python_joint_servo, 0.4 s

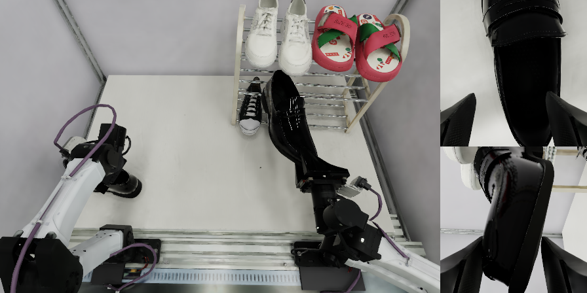R joints 60 12 11 7 60 86, 211 -200 258, 100 0 6, 6 2 -100, 49. L joints -2 63 46 -58 -39 -66, 202 382 127, 22 60 -76, 93 -36 -1, 62. Camera -119 15 861, 51 1 -86, 2 -100 -1
right.servo_j([1.040, 0.213, 0.188, 0.127, 1.045, 1.502])
right.gripper.move(0.049)
left.servo_j([-0.040, 1.106, 0.805, -1.014, -0.685, -1.145])
left.gripper.move(0.062)

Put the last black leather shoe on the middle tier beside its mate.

right.servo_j([1.040, 0.213, 0.188, 0.125, 1.043, 1.502])
right.gripper.move(0.007)
left.servo_j([-0.031, 1.113, 0.799, -1.001, -0.783, -1.167])
left.gripper.move(0.063)
